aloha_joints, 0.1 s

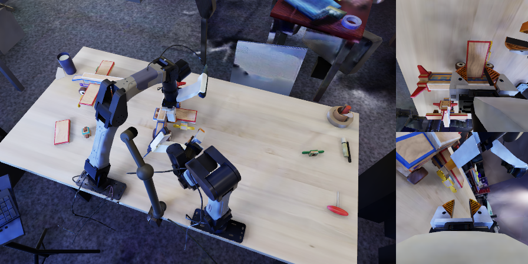R joints 56 92 19 48 52 -41, 303 -61 86, 96 2 -27, 25 -45 86, 51. L joints -23 123 112 -77 5 56, 381 69 98, -1 -8 -100, -98 -19 2, 63. Camera -246 -248 1037, 51 17 -85, 32 -95 0
[-0.396, 2.146, 1.946, -1.343, 0.083, 0.974, 0.65, 0.986, 1.598, 0.325, 0.833, 0.909, -0.722, 0.53]

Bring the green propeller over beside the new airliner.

[-0.385, 2.119, 1.900, -1.313, 0.099, 0.986, 0.55, 0.986, 1.598, 0.325, 0.833, 0.909, -0.722, 0.54]
